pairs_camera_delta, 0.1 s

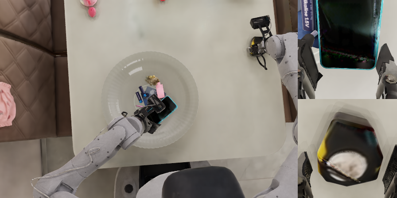R 466 -217 1318, -3 -13 99, 98 -22 0, 94. L 13 81 1287, 41 -15 90, 66 72 -18, 70. Camera 1322, 0 -7 -100

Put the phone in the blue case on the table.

R: position x=+0 y=+0 z=+0 rotation rx=+0.0 ry=+0.1 rz=-0.1 grip=+1 | L: position x=-2 y=-2 z=-19 rotation rx=-0.2 ry=-0.1 rz=+0.1 grip=-21
